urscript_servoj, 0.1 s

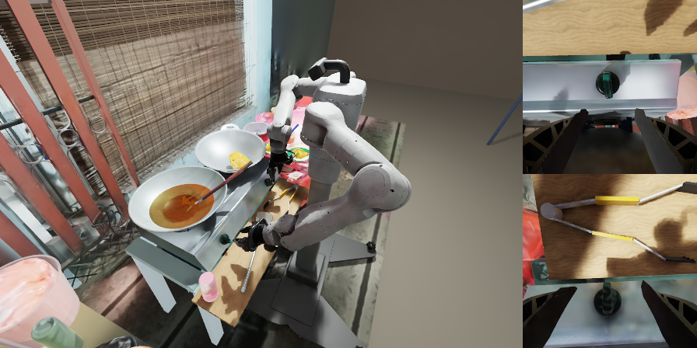R joints -14 -66 -23 -120 -22 15 71, 212 1 317, 1 3 -100, 9 100 3, 76. L joints -5 48 61 -114 131 13 6, 201 420 329, 82 -4 -58, 6 100 1, 56. Camera -119 907 1103, 33 -71 -62, -91 -42 0
servoj([-0.2445, -1.1445, -0.4048, -2.0927, -0.3884, 0.2664, 1.2400]) # right
rq_move(20) # right
servoj([-0.0798, 0.8402, 1.0563, -1.9909, 2.2943, 0.2299, 0.1006]) # left
rq_move(82) # left

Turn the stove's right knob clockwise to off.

servoj([-0.2145, -1.1765, -0.4183, -2.0976, -0.4127, 0.2650, 1.2733]) # right
rq_move(19) # right
rq_move(83) # left
